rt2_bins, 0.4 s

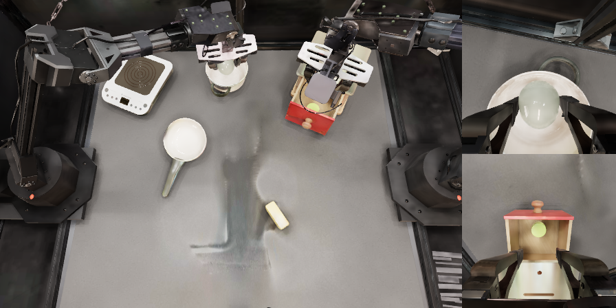R 198 -194 137, 2 0 -100, 42 91 1, 47. L 332 39 43, 28 5 -96, 20 -98 0, 46. Camera -202 1 766, 35 3 -94, 1 -100 -3

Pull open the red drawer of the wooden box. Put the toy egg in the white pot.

0 128 129 121 128 128 128 20 129 128 121 128 128 128 251
